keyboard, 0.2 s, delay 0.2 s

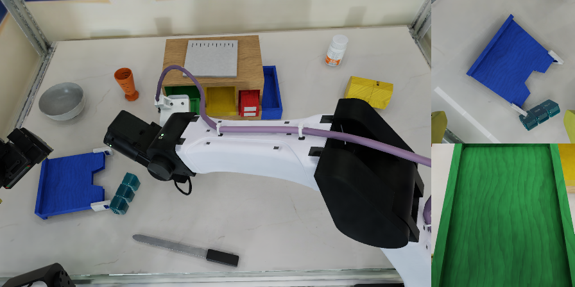R -100 538 360, -1 71 71, 100 0 2, 79. L -355 440 227, -15 91 39, 65 -20 73, 92. Camera 619, -4 84 54, 100 5 0

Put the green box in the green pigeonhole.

R> w5 x41
